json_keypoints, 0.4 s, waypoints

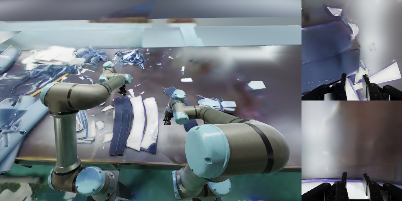R 403 -94 76, -1 19 -98, -100 2 1, 31. L 719 264 72, -2 -26 -97, 100 -9 0, 31. Camera -93 1 915, 65 2 -76, 1 -100 -2
{"right": {"points": [403.9, -116.9, 194.3, 428.8, -94.4, 76.3, 377.6, -93.6, 76.7]}, "left": {"points": [721.6, 294.5, 187.9, 744.7, 261.4, 72.0, 693.6, 265.8, 71.9]}}

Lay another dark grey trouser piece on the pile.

{"right": {"points": [324.9, 63.6, 191.5, 351.7, 87.7, 74.3, 301.2, 87.9, 73.7]}, "left": {"points": [721.6, 294.5, 188.0, 744.4, 261.4, 72.1, 693.9, 265.8, 72.0]}}
